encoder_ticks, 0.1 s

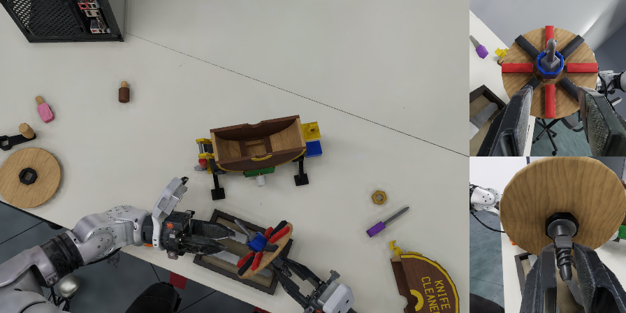R joints -14 -68 57 -5 61 -43 39, 213 -74 104, 34 94 3, 94 -33 -8, 12. L joints -14 51 -34 -5 -82 14 -54, 216 25 110, 19 -96 20, -69 2 72, 37. Camera 105 -38 942, 28 11 -95, 37 -93 0
1886,1279,2691,1995,2737,1564,2495,12,1889,2627,1656,1986,1118,2202,1435,37

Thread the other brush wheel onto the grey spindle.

1886,1279,2691,1995,2737,1564,2495,0,1891,2632,1661,1990,1112,2202,1436,38
